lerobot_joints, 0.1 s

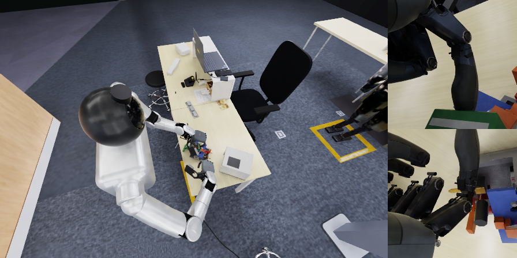R joints -42 -34 67 -82 30 26 -29, 322 -159 71, -31 13 -94, 40 92 0, 38, tips 22 90 51, 6 152 133, -22 87 78, -43 102 82, -63 120 75. L joints -26 -10 -40 -76 -58 -39 25, 385 -6 104, -2 -7 -100, -94 35 -1, 18, tips 20 -60 63, 14 -129 133, -18 -101 59, -38 -117 63, -56 -130 67. Camera 177 -462 1081, 19 52 -83, 94 -34 0
{"right_j1.pos": -42.2, "right_j2.pos": -33.9, "right_j3.pos": 67.4, "right_j4.pos": -82.3, "right_j5.pos": 30.2, "right_j6.pos": 25.8, "right_j7.pos": -28.8, "right_grip.pos": 37, "right_thumb_x.pos": 21.8, "right_thumb_y.pos": 89.6, "right_thumb_z.pos": 50.5, "right_index_x.pos": 6.5, "right_index_y.pos": 151.9, "right_index_z.pos": 132.5, "right_middle_x.pos": -22.4, "right_middle_y.pos": 86.5, "right_middle_z.pos": 78.2, "right_ring_x.pos": -43.2, "right_ring_y.pos": 102.2, "right_ring_z.pos": 81.5, "right_little_x.pos": -62.8, "right_little_y.pos": 119.5, "right_little_z.pos": 75.4, "left_j1.pos": -26.4, "left_j2.pos": -10.2, "left_j3.pos": -39.7, "left_j4.pos": -76.1, "left_j5.pos": -58.1, "left_j6.pos": -38.6, "left_j7.pos": 24.9, "left_grip.pos": 18, "left_thumb_x.pos": 20.3, "left_thumb_y.pos": -59.7, "left_thumb_z.pos": 63.0, "left_index_x.pos": 13.8, "left_index_y.pos": -128.7, "left_index_z.pos": 133.1, "left_middle_x.pos": -18.1, "left_middle_y.pos": -101.5, "left_middle_z.pos": 58.8, "left_ring_x.pos": -37.5, "left_ring_y.pos": -117.3, "left_ring_z.pos": 63.5, "left_little_x.pos": -55.6, "left_little_y.pos": -129.6, "left_little_z.pos": 67.2}

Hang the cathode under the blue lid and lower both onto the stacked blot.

{"right_j1.pos": -42.2, "right_j2.pos": -33.9, "right_j3.pos": 67.4, "right_j4.pos": -82.3, "right_j5.pos": 30.2, "right_j6.pos": 25.8, "right_j7.pos": -28.8, "right_grip.pos": 39, "right_thumb_x.pos": 21.8, "right_thumb_y.pos": 90.0, "right_thumb_z.pos": 50.3, "right_index_x.pos": 6.5, "right_index_y.pos": 151.6, "right_index_z.pos": 132.5, "right_middle_x.pos": -22.4, "right_middle_y.pos": 86.5, "right_middle_z.pos": 78.1, "right_ring_x.pos": -43.2, "right_ring_y.pos": 102.2, "right_ring_z.pos": 81.5, "right_little_x.pos": -62.8, "right_little_y.pos": 119.5, "right_little_z.pos": 75.3, "left_j1.pos": -26.4, "left_j2.pos": -10.2, "left_j3.pos": -39.8, "left_j4.pos": -75.7, "left_j5.pos": -58.1, "left_j6.pos": -38.3, "left_j7.pos": 24.7, "left_grip.pos": 0, "left_thumb_x.pos": 20.3, "left_thumb_y.pos": -59.7, "left_thumb_z.pos": 63.0, "left_index_x.pos": 13.8, "left_index_y.pos": -128.8, "left_index_z.pos": 133.2, "left_middle_x.pos": -18.1, "left_middle_y.pos": -101.5, "left_middle_z.pos": 58.8, "left_ring_x.pos": -37.5, "left_ring_y.pos": -117.3, "left_ring_z.pos": 63.5, "left_little_x.pos": -55.6, "left_little_y.pos": -129.6, "left_little_z.pos": 67.2}
